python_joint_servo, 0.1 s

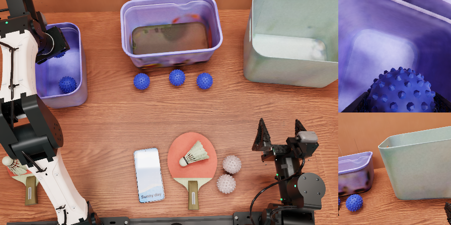R joints -7 1 0 -1 -8 9, 242 -258 183, 100 0 -3, -1 -99 -16, 93. L joints 14 129 118 -56 6 -11, 519 359 129, 40 -2 -92, 37 -91 18, 52. Camera 20 34 893, 35 -1 -94, -3 -100 0
right.servo_j([-0.119, 0.016, -0.005, -0.023, -0.139, 0.153])
right.gripper.move(0.093)
left.servo_j([0.247, 2.255, 2.061, -0.983, 0.110, -0.196])
left.gripper.move(0.052)

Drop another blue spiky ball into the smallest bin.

left.servo_j([0.255, 2.276, 2.065, -0.966, 0.088, -0.228])
left.gripper.move(0.045)
